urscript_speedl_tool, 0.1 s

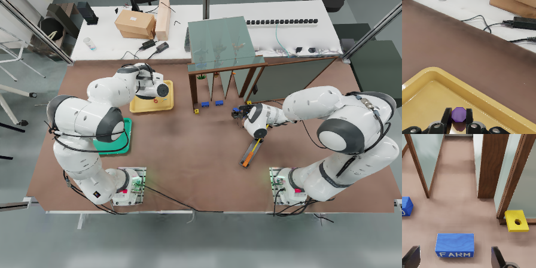R 265 990 507, -10 68 73, 99 0 13, 80. L -385 926 684, -49 64 58, 75 -2 66, 17. Camera 1051, -1 95 32, 100 2 0

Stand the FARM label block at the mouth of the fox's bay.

speedl(in_tool([0.003, 0.002, 0.004, 0.00, 0.00, 0.00]), a=5) # right
rq_move(18) # right
speedl(in_tool([0.000, 0.000, 0.000, 0.00, 0.00, 0.00]), a=5) # left
rq_move(255) # left
